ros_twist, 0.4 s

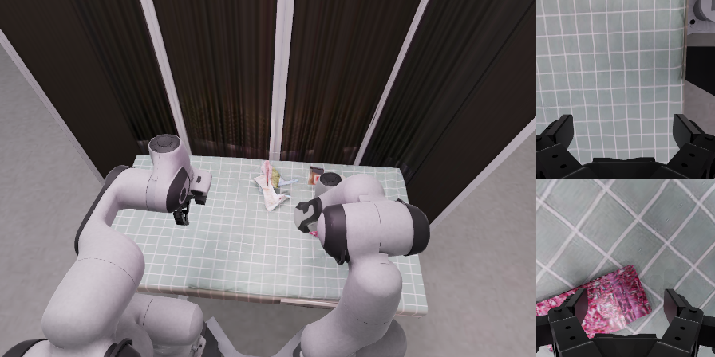R 458 -220 34, -3 -7 -100, -75 -66 7, 66. L 331 238 315, 2 0 -100, -100 3 -2, 85. Camera -143 -30 1227, 56 3 -83, 10 -99 3

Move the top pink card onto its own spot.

right_twist: {linear: {x: 0.026, y: 0.052, z: 0.004}, angular: {x: 0.00, y: -0.04, z: -0.72}}
right_gripper: {position: 0.066}
left_twist: {linear: {x: 0.000, y: 0.000, z: 0.000}, angular: {x: 0.00, y: 0.00, z: 0.00}}
left_gripper: {position: 0.085}
